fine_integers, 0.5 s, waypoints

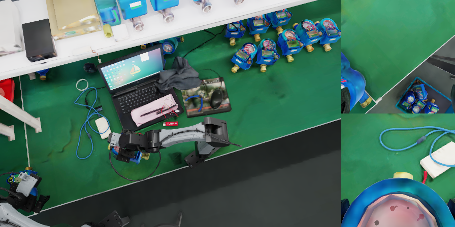R 245 16 164, 51 54 -67, 71 -70 -2, 95. L 267 384 217, 15 -31 -94, -86 -51 2, 98. Camera -89 -34 1274, 27 -20 -94, -60 -80 0
24478,1601,16423,-24077,-10013,-10495,9453,26690,38416,21721,25365,-14419,4297,9781

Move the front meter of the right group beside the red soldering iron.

22728,15470,20825,-19989,-12530,-11134,5426,26674,38424,21743,25377,-14397,4322,9820
